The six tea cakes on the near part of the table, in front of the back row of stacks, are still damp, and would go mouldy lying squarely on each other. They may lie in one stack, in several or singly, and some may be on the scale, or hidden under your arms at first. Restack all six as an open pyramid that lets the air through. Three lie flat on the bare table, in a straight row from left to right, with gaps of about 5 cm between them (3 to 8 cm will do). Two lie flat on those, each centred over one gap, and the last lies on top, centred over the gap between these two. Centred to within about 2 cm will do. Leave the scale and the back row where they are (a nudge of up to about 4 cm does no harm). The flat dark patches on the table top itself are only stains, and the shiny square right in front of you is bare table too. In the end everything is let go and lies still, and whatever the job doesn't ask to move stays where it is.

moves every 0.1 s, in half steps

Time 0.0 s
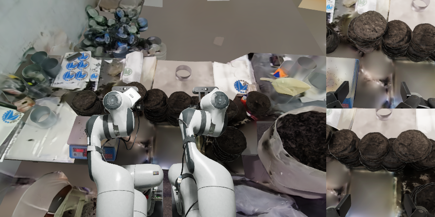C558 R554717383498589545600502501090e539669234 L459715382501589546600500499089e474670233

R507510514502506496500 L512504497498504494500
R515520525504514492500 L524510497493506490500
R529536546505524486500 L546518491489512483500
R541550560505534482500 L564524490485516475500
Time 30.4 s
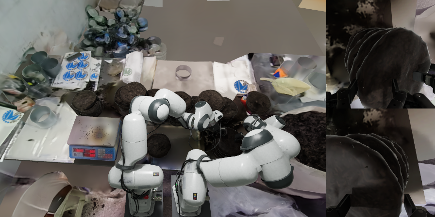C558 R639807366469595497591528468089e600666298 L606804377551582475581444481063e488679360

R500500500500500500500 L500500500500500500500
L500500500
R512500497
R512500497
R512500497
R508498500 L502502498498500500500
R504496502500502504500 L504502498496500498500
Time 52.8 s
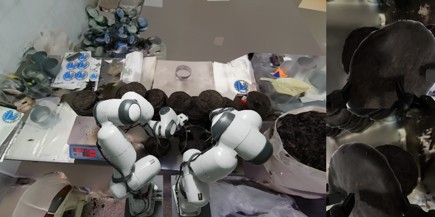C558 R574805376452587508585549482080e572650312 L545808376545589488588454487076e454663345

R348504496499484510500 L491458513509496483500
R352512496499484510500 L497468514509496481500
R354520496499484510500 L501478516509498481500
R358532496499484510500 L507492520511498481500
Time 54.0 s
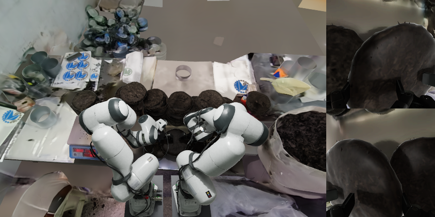C558 R542822378453588501588547494080e580660329 L513823377544590495590456496076e441669345

R420546498497492514500 L591528523505506480500
R424538494497492514500 L597524521505506480500
R425532492497492514500 L601520518505508480500
R427528490497490514500 L603516518507508480500
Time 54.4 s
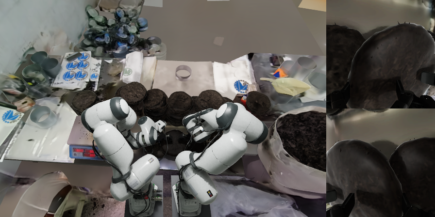C558 R541829379453588501588547494080e585667334 L512829377544590495590456497076e440674350

R427524488497490514500 L603514516507508480500
R429520488497490514500 L601510516507508480500
R431518486499490512500 L599508515505508480500
R433516486499490512500 L595508515505508482500
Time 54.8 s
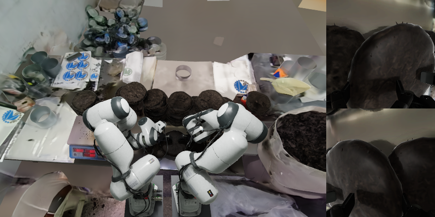C558 R541832379452588501588548493080e587670337 L512832378544590496590456497076e440677352

R435516486499490512500 L591508513505508482500
R439516485499488510500 L587510511505508484500
R443516485499488510500 L585512511505506484500
R443514487499490510500 L583514511505506484500
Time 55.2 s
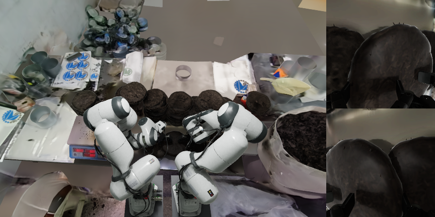C558 R541834379452588501588547493080e588672338 L512833378544590496590456496076e440678353

R443510487501490510500 L583516509505506484500
R443508487501490510500 L583514509503506484500
R443508487501490510500 L583514509503506484500
R443508487501490510500 L583512509503506484500
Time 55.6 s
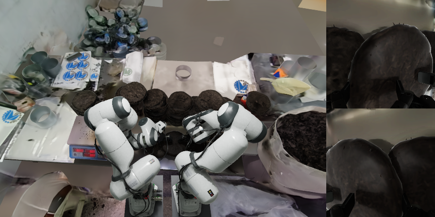C558 R541835379453588501588547493079e588673339 L512833378544590496590456496076e441678353

R443508487501490510500 L583512509503506484500
R443508487501490510500 L583512509503506484500
R443508487501490510500 L583512509503506484500
R443508487501490510500 L583512509503506482500
R443506487501490510500 L583512509503506482500
R461506488500492508500 L561512509503504486500
R481504487502494504500 L541512510503504488500
R505502488504496500500 L513510511504502492500
R529500486504498496500 L487510511502502494500
R533484486506498496500 L483494511
R535468486506498496500 L485474511502502494500
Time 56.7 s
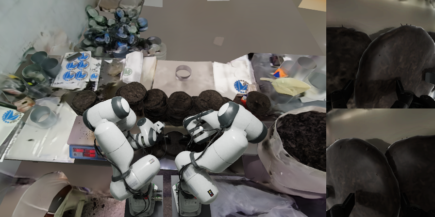C558 R543835379453588502588547492079e588672337 L508834379543590497590457497076e439677352

R537426486504500496500 L508432508500506494500
R535388482500500498500 L528394506500512496500
R551360473496506496500 L554366503496518498500
R570348464492512494500 L566354500494522502500
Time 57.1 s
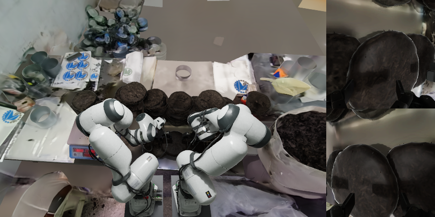C558 R548822380451587503587549491079e582662328 L513822381547588494588453495076e437671344

R588358453488518493500 L576362498492522506500
R595372451486520493500 L582376501490522507500
R592394453486520493500 L584396505492522506500
R586410461488520495500 L587408515492520504500
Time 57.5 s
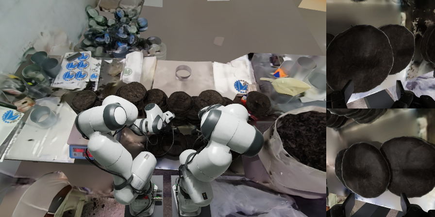C558 R562804375452588501586547480079e563648315 L525805378542589483589455487076e442660335

R579428472492520496500 L588418527494518500500
R577438482494520498500 L588424533496516498500
R579448486494518500500 L594434535496514498500
R583454487494516502500 L600438533496514498500
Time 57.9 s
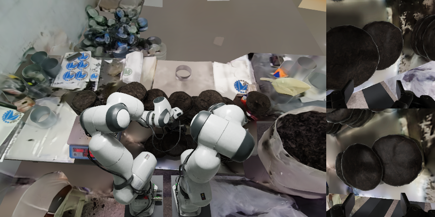C558 R573795372453588502584545470079e554645311 L535797379539589476588456482076e447658335

R587462487494514502500 L608444530496514498500
R589470487494514502500 L614448530496514498500
R591480487496514502500 L616458530496512498500e551516545
R592488491496512502500 L614468530496512496500
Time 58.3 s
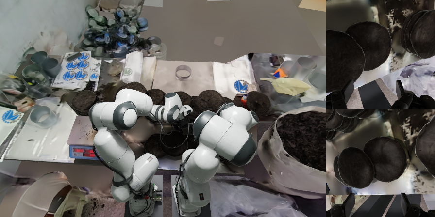C558 R586790369454589502582543463079e556645309 L549792379536589471587457476076e455659339

R592498495498510504500 L614476528498510496500
R592504499500508506500 L615480524498508494500
R592508503504506506500 L617482520500504492500
R594510505506504506500 L619486515499502490500
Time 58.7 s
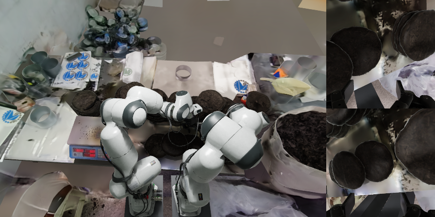C558 R598788367455589502581542460079e562646308 L560791380533590471587459472076e463660343

R596512505508502506500 L619488515499500488500
R596510505508500504500 L621492515501498488500
R598510505510498503500e578530498 L623494515503496488500e543538546
R598510505510494503500 L623496515505494488500
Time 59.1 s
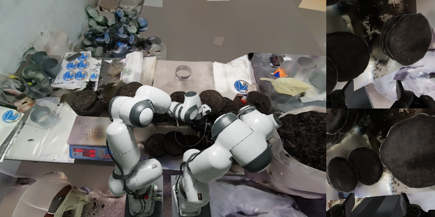C558 R614788366456589506580543459079e572649307 L575790378534590473586459471076e471662346

R598510505512492501500 L623496513507494488500
R597512509514490501500 L621496511507494488500
R595516511514488501500 L621500509507494488500
R595518509514486501500 L619504509507492488500
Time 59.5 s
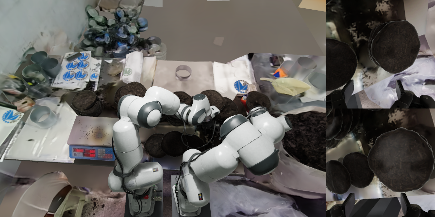C558 R628788365457590509582543462079e579653306 L589790377537590478586458471076e480663347

R593534509514486501500 L615520510507492488500
R591546507516486501500 L611534508507492490500
R579566508516488501500 L599556509505492490500
R566576506514488501500 L587568507505494490500
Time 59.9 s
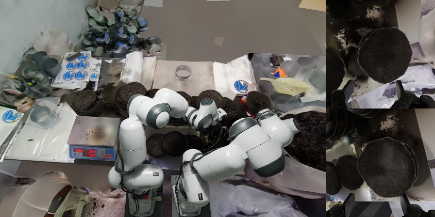C558 R638791365457590511584544467079e587657306 L600792376539591484586458472076e488665348

R550570507512492501500 L569562508502496492500
R535568508510492499500 L553562511500498492500
R525560509508494500500 L541556514498498492500
R516554507506494500500 L533552516500498494500
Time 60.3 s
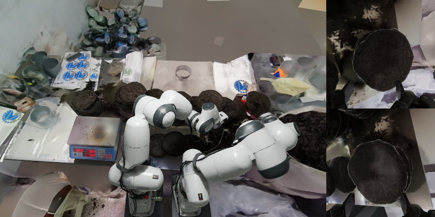C558 R643801365456589512584545470079e596663306 L605801376541590486586457473076e494670351

R514548507506494500500 L531548512500498494500e522548535
R514544505506496498500 L533542508500500494500
R514536505506496498500e521520509 L534534506498500494500
R512534505506496498500 L532530504498500494500
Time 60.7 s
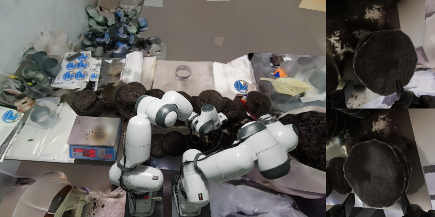C558 R644805365456589512584545470079e598666306 L605805376541590487586457473076e496673353

R510534507506494498500 L530532506498500494500
R509534512506496498500 L529534508500500494500
R507536514506496500500 L528536506500502494500
R507532512506496500500 L530532504500502494500
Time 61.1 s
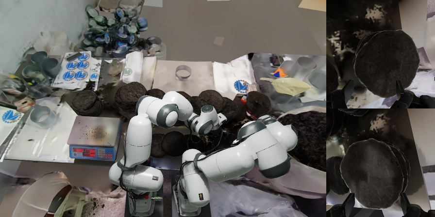C558 R644807365456589512584545470079e599667307 L605807377541590487586457474076e497674353

R509526510506496500500 L530526504498502494500
R509522510506496500500 L530522506498502494500
R509518510506496498500 L528518506500502494500
R509518510506496498500 L528518506500502494500
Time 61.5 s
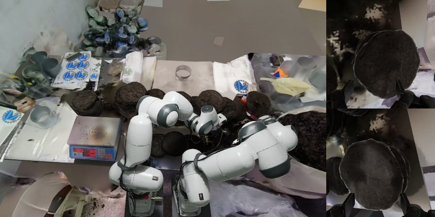C558 R644808365456589512584545471079e600667308 L606808377541590487586457474076e497675354

R506518508506496498500 L526518505500502494500
R504516508506496500500 L524518503
R502512506 L518518499
R502506504 L512514495
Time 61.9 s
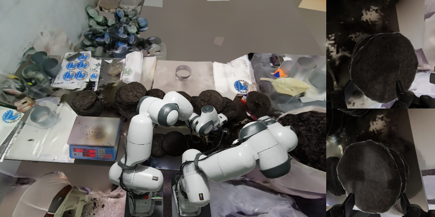C558 R645810366456589513585545473079e601669308 L608809378543589487585455473076e497678356

R502502504 L506508496
R500496502
R500496502 L498494498
R498496502 L496490498
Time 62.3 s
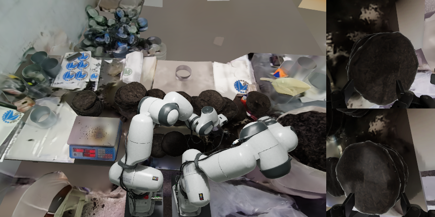C558 R645810366456589513585545474079e601669308 L609811377544589486585454474076e498680358

R498496500 L496490498
R496496500 L494492498
R496496500 L494492500
R498496500 L492494500
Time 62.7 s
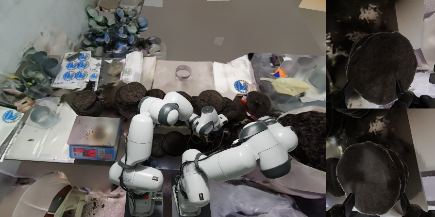C558 R645810366456589514585546474079e601669308 L610811377544589486585454474076e498680358

R498496498 L492494500
R498496498 L492494498
R498496498 L492498498
R498496498 L492500496
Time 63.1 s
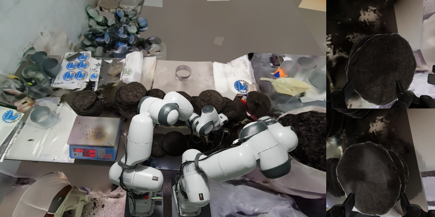C558 R645810366456589514585546474079e601669308 L610810378544589487585454474076e498679357

R498496498 L492502494
R498496498 L492502494
R498496498 L494502496
R498496498 L494502498
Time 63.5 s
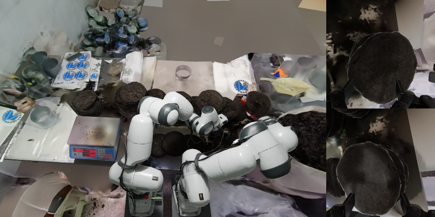C558 R645810366456589514585546474079e601669308 L609810377544589486585454473076e498679357

R498496498 L496500500
R496498498
R496498498
R496500498
R496500498
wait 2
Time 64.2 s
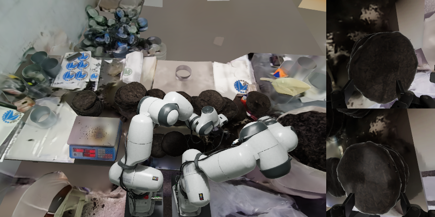C558 R645810366456589514585546474079e601669308 L609810377543589486585455473076e498679357

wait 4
R500512498500500498500 L502512502
R498526496 L504526506502502500500
R500546496498498496500 L504546506
R502564498 L508564506
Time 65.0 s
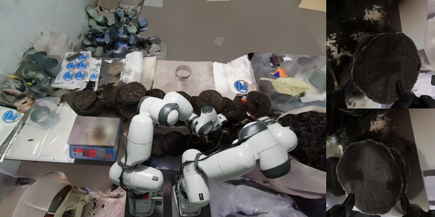C558 R644812366456589513585546474079e601669308 L607812378542590487586456474076e498679357

R508580500 L514578501
R514594503 L524588499504502494500
R516594503 L530588502504504492500
R518588503 L534584504504504492500
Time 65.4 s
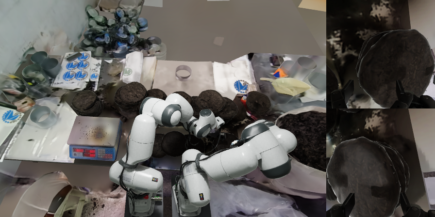C558 R642820365456589514585546473079e604673309 L605820377541590487587457474076e501683358

R516568505 L536566506502504492500
R512550505 L538550508504502492500
R506530506498498496500 L538534508504502494500
R502518504 L538526506504502494500
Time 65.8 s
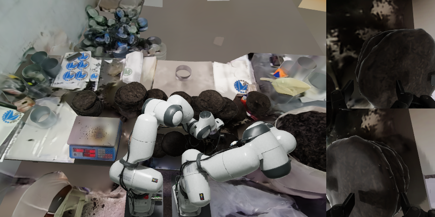C558 R642825366456589514584546473079e607676309 L606825377541590486587457475076e502687360

R498512506498500496500 L538522502
R494508508 L538522500
R489506511 L538524500
R485504513500502498500 L540524498
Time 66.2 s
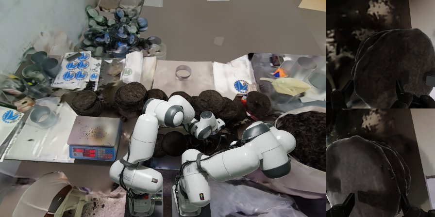C558 R641825366456589514585546473079e607676309 L608825377541590487586456474076e504687360

R483504511 L542524498
R481502511498502500500 L544524498500500494500
R480502509498502502500 L544522498500500494500
R479502511 L544522498498498492500
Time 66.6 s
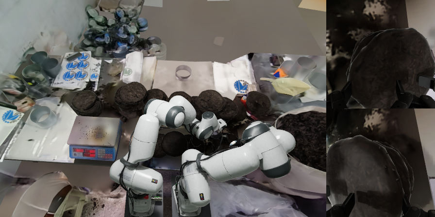C558 R639826367456589514585546474079e606676310 L610824376542590487586456473076e505687359

R467500514498502506500 L550520495497498490500
R455500517499502510500 L560518491497498488500
R437500520499500514500 L573514486497498486500
R421498522499500518500 L587510483497498482500
R417494523499500520500 L589502479497498482500
R413490523499500522500 L589492475495498480500
R415470523499498522500 L583470471495498480500
R415452521501498522500 L578448470493498480500
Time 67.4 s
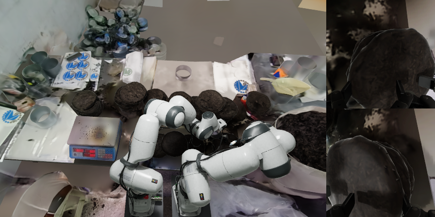C558 R639825367456588515584547473080e606675309 L610824376542590487586456474076e504687359

R417432521501496522500 L578428468493498480500
R417418521501496522500e460450496 L578412468495498480500
R415422519501496520500 L576412466497500482500
R413434517501494520500 L574418464497500484500
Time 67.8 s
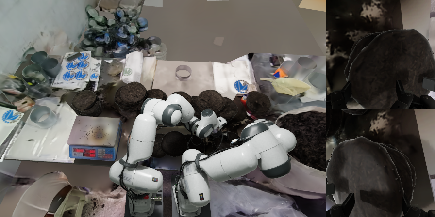C558 R640817367455588516583548473080e603672309 L611818377544589486585454475076e501685360

R413456517501494518500 L574434462497500484500
R413474517501494518500 L574446464497500486500
R413484519501494520500 L574456464497500484500
R415490519501494520500 L576460466497500484500
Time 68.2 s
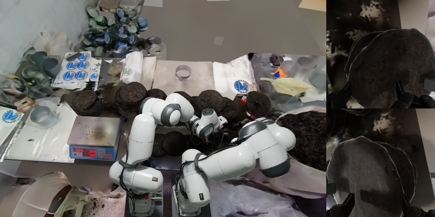C558 R639814367455588516584548473080e601669308 L610816376544589486585454475076e500683359

R417490521501494520500 L578460468497500484500
R419488521501496520500 L578460468497500484500
R419488521501496520500 L580458468497500484500
R419488521501496520500 L580458468497500484500
R403476523501496518500 L562446467497500482500
R387464524501496516500 L544432468497500482500
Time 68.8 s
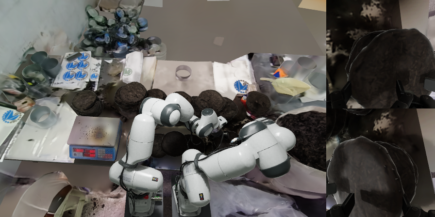C558 R639814367455588516584548473080e601669308 L610816376543589485585454475076e500683359

R363454526499496516500 L518420471499500482500
R345448527499494514500 L501412476501500482500
R359458522497494514500 L517422475503500482500
R355466516497494512500 L511428477503502482500
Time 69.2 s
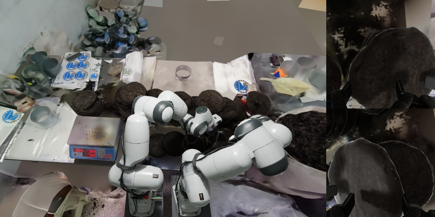C558 R629808369454587516584548475080e594663309 L600811377544589485586454477076e490677358

R352472512495494512500 L509436477505502482500
R344482513495494512500 L499444480505502482500
R336486513495492512500 L491448484505500480500
R333490515495492510500 L487452489505500480500
